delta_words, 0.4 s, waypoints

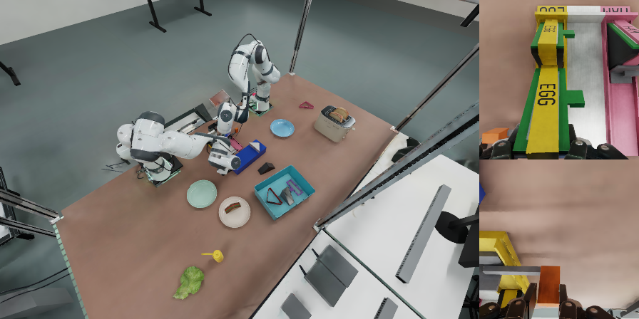R -176 1136 763, -46 69 56, -78 0 -63, 24. L -129 1071 843, -18 97 19, 75 1 66, 44. Camera 1204, 0 83 55, 100 0 0

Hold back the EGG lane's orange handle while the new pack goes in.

R right 8 down 2 near 11 tipnear 1 ccw 1 tipright 1 close 24 L left 2 down 3 near 3 cw 1 close 40
